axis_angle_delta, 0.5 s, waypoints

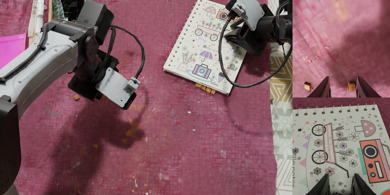R 487 -145 25, 37 61 -70, 87 -49 3, 29. L 340 154 37, 5 -8 -100, -86 50 -9, 30. Camera 1 -2 840, 36 7 -93, 2 -100 -6

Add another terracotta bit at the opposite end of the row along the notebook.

right position: -1.7 0.1 -2.5; rotation: 0.12 0.93 0.36 2.4; gripper: 2.9
left position: -0.3 2.2 0.8; rotation: 0.50 -0.59 -0.63 6.6; gripper: 2.9
